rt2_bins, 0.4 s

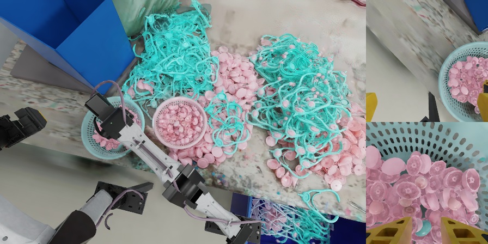R 289 302 93, 22 41 -89, 90 -44 2, 25. L 160 450 310, 33 32 -89, 72 -69 1, 94. Camera 151 3 752, 27 6 -96, 22 -98 0

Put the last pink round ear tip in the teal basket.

0 128 128 128 127 128 128 188 128 128 128 128 128 128 0
